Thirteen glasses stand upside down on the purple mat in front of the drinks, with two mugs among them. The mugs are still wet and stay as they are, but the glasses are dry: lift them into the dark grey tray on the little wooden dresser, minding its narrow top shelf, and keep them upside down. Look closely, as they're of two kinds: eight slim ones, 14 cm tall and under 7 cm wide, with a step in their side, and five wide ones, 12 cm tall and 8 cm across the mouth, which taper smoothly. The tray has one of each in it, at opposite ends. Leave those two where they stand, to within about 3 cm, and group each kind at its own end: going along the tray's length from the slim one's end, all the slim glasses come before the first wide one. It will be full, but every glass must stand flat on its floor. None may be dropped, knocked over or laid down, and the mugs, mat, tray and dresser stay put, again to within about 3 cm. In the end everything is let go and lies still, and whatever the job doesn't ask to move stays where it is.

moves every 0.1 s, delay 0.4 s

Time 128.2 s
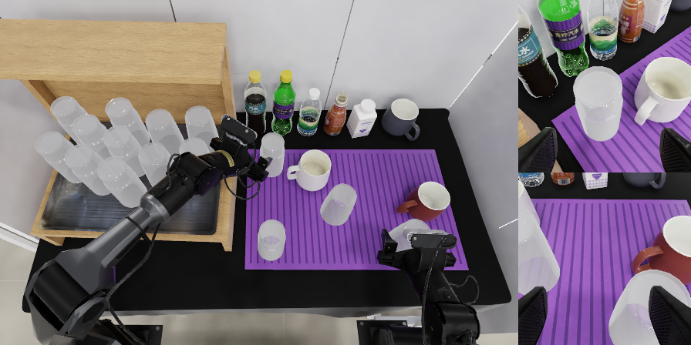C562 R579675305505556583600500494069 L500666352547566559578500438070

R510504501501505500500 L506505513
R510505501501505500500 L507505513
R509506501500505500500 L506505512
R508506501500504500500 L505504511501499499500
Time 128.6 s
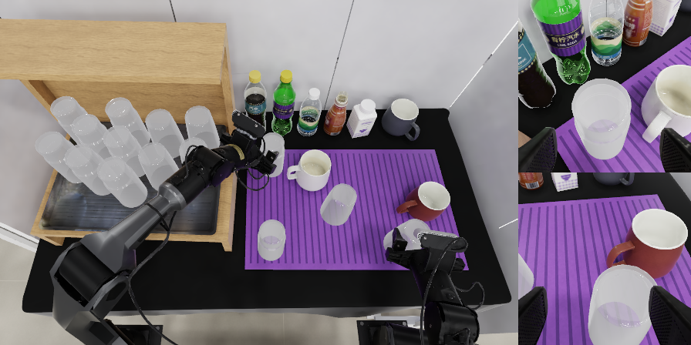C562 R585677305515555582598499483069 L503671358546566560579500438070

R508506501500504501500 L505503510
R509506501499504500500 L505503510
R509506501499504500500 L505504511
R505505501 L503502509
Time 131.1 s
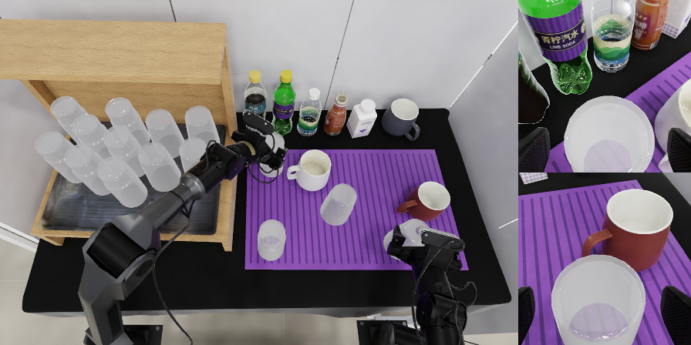C562 R592687309523555580596500472086 L509682368546565561580500439080

R500504503 L502504502
hold
hold
hold
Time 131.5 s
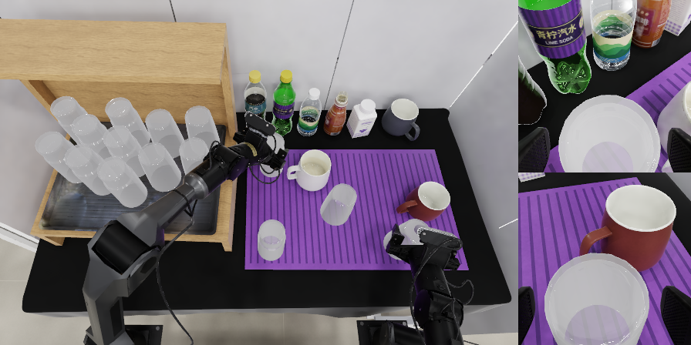C562 R593689310523555580596500472086 L509685369546565561580500439080

hold
hold
hold
hold
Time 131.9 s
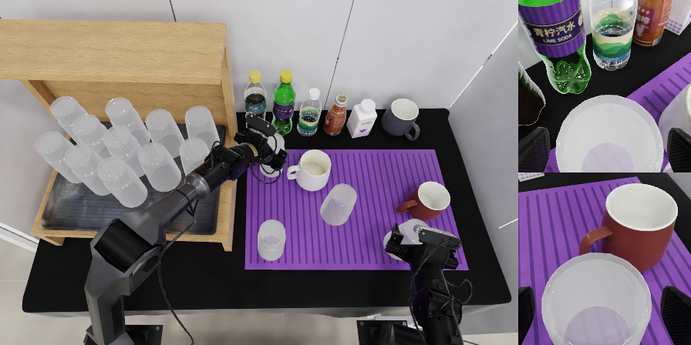C562 R593690310523555581596500472086 L510686369546565561580500439080

R500500500500500500460 L500499499500500500460
R500500500500500500460 L500499499500500500460
R500500500500500500460 L500500500500500500460
R501500499500500500460 L500500500500500500460
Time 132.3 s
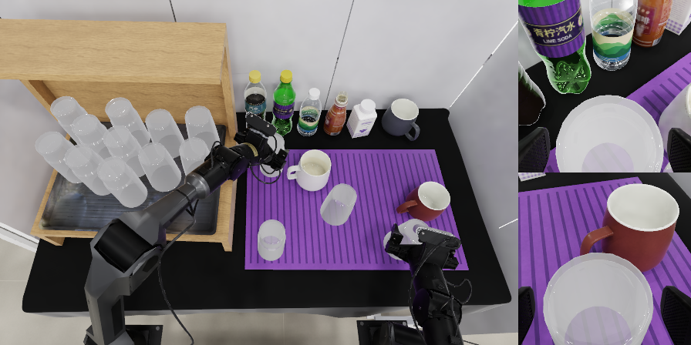C562 R593690311523554581596500472086 L510685369546565561579500439080

R500500499500500500460 L500500499500500500460
R500500499500500500460 L500500499500500500460
R497490500500499500490 L499489498
R494481500500497500490 L497479496
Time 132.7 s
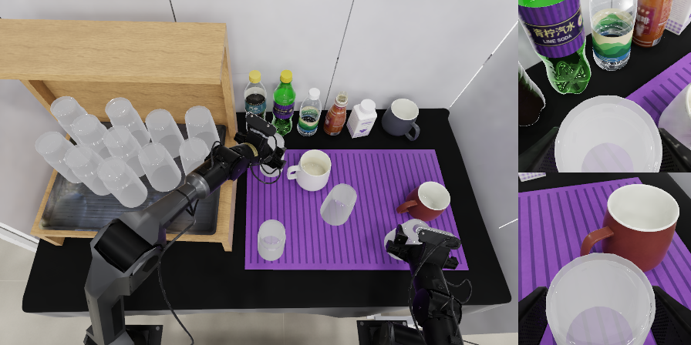C562 R592690311523554581596500472066 L510685369546565561579500439060

R485473500500493500490 L492466490
R478467501501490499490 L488452484
R471462503503486499490 L486444481
R468461504505484499490 L485443480503500498490
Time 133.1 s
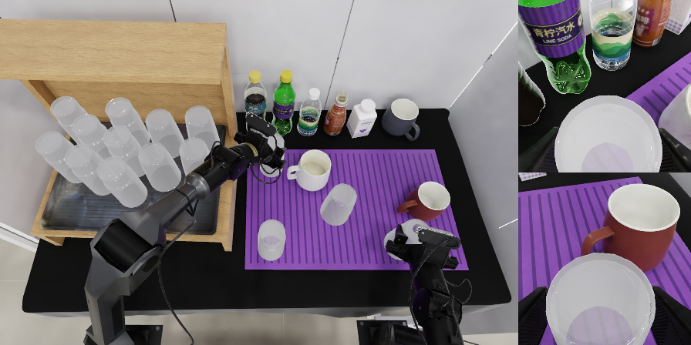C562 R592690310522556580596500473066 L510685369546565560579500439060

R464463504505483499490 L485449477503500498490
R462464504505482499490 L484455474
R462464504506482500490 L485458471
R464463503506482500490 L486459470501501498490
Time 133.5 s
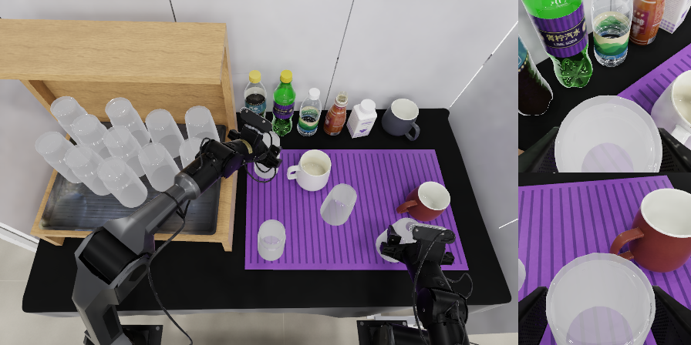C562 R584685310511560579599500486066 L506675364545567559579500439060

R464462503506482500490 L486461468501502498490
R462461503506482501490 L486463467501502498490
R462460503506483502490 L483467466
R463461504505484502490 L481470465
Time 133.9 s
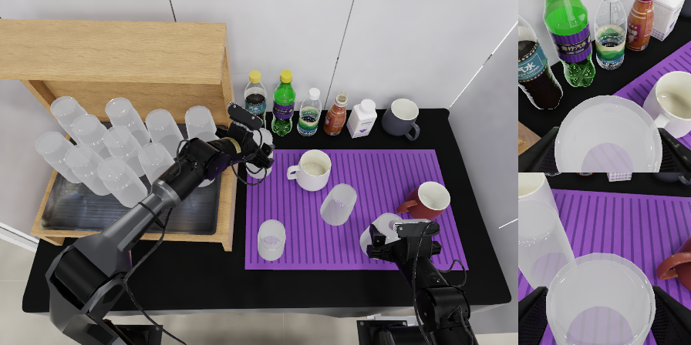C562 R571678310494560580600500508066 L501663357545566559579501439060

R463463505504485502490 L475477466
R463464505503486501490 L471481467501500499490
R463464506503487502490 L467487470501498499490
R463464507503487502490 L464490474501496499490
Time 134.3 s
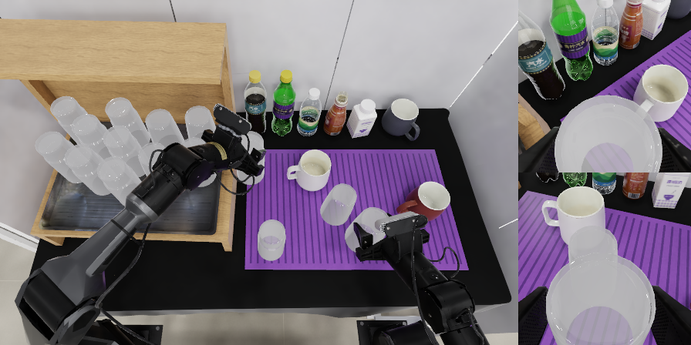C562 R559669310477557579596500528066 L495653347546566559578501438060

R463465508504488502490 L462492477501495498490
R462466508504488502490 L460493479502494498490
R460468508504489502490 L460494480502493499490
R460470508504489502490 L461495480501493498490
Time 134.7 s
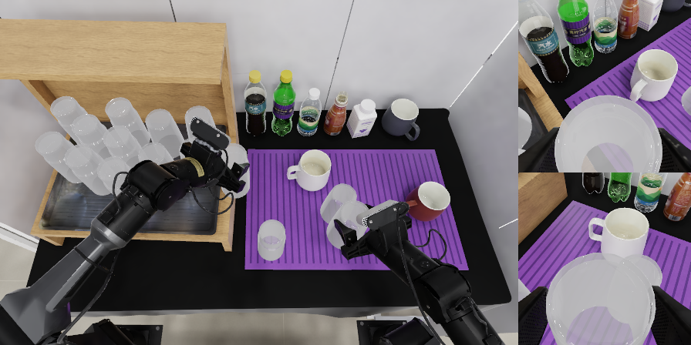C562 R546661311464558573590500544066 L486649336546567559579501438060

R459472508504490503490 L460495481501492499490
R459474508504490503490 L459495481501491499490
R458475507504490503490 L459495482501490499490
R458475508504491504490 L459496483502489499490
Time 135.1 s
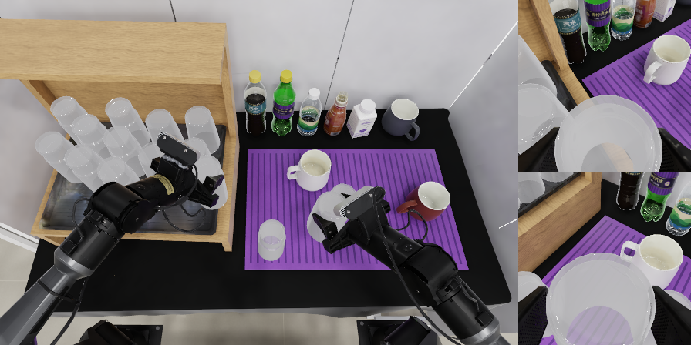C562 R533654313453558567582500557066 L473648329542566562583501444060

R456476508505491504490 L458496484502488499490
R455477508505491505490 L457496484501487499490
R455478507505492505490 L457495485501485499490
R455479507505492505490 L457496486501485500490
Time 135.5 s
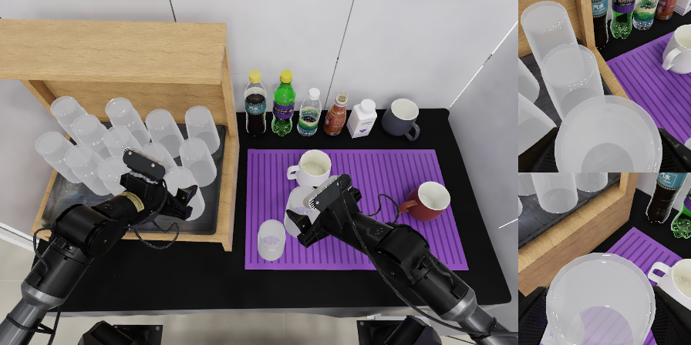C562 R520652315447560560575500566066 L460648323535566566588501452060

R454480507505493505490 L457496487501483499490
R454480507504493506490 L457497488501482499490
R454480507504494506490 L456497490501481500490
R455480507504494506490 L456497493501480500490
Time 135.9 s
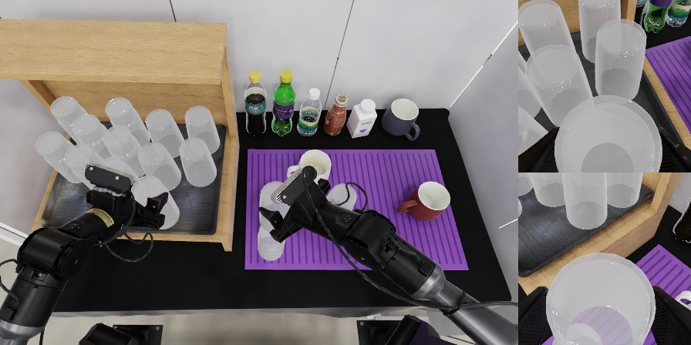C562 R506652317441560554567500574066 L445648318525566571594501467060

R455480507504495506490 L457497496501479500490
R455480507504495506490 L457498499501479499490
R455480507504495506490 L457498503501479499490
R455480506504495507490 L456497506502480500490
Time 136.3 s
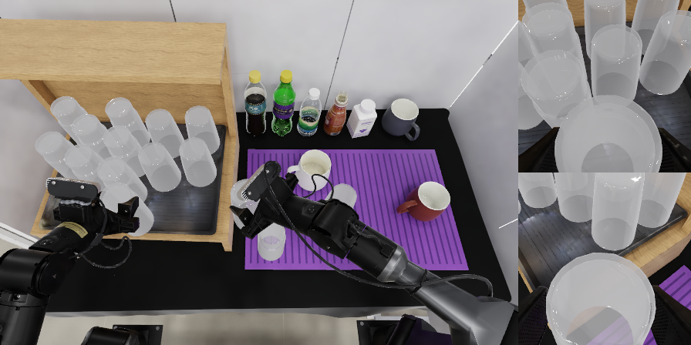C562 R491652318437561549561500579066 L431647314510566575599501487060

R456480506504496507490 L458496511502482500490
R456480506504496506490 L459494515503483500490
R455480505504496506490 L459493520504485500490
R456480505503496506490 L460492522504486500490
